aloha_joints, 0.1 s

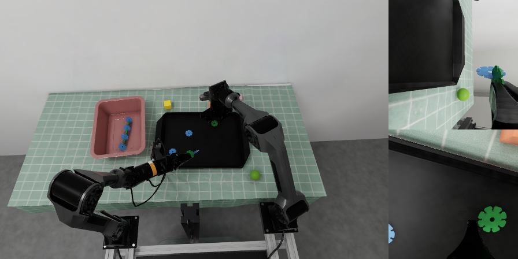R joints 21 137 -110 0 66 12, 440 -110 38, 3 1 -100, 17 -98 -1, 47. L joints -28 90 -17 42 -55 -95, 221 33 139, 39 -87 -30, -1 -33 94, 1. Camera -111 20 932, 49 -3 -87, -8 -100 -1
[-0.480, 1.566, -0.291, 0.728, -0.967, -1.662, 0.01, 0.373, 2.390, -1.924, 0.001, 1.153, 0.212, 0.47]

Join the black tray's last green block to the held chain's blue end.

[-0.480, 1.566, -0.291, 0.728, -0.967, -1.662, 0.00, 0.371, 2.428, -1.948, 0.000, 1.166, 0.203, 0.48]
